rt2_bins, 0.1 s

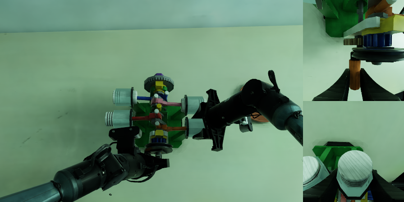R 295 -113 119, 1 49 -87, -100 2 0, 48. L 200 31 107, 25 -34 -91, -4 -94 34, 18. Camera 18 12 855, 44 0 -90, -2 -100 -1

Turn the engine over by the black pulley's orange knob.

0 128 128 128 128 128 128 239 128 128 130 127 128 128 255
